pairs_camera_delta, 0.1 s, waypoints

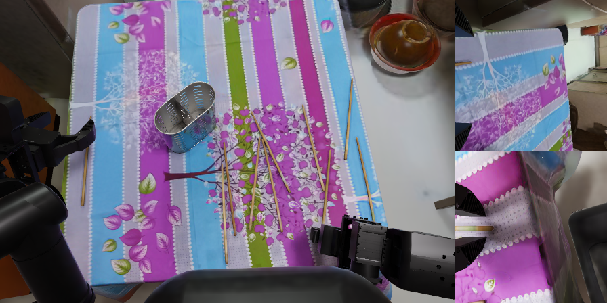R 220 190 731, 3 14 99, -99 -16 5, 24. L -337 -75 709, 18 -56 81, 98 18 -10, 94. Camera 769, 0 -31 -95

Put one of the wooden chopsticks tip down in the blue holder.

R: position x=+0 y=+0 z=+0 rotation rx=-0.3 ry=+0.2 rz=+0.9 grip=-24
